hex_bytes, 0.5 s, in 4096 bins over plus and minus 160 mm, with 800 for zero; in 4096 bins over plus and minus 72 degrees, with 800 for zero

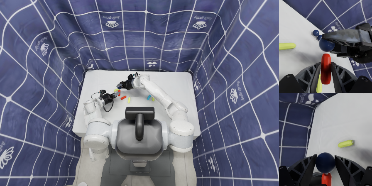R -168 1116 642, -81 57 16, 59 79 18, 35. L -175 1127 593, 69 34 64, 58 -78 -21, 18. Camera 1230, 0 88 47, 100 0 0

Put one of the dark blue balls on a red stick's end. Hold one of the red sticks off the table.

7D37FD803804805808BA57F78008028007FC7FCF82
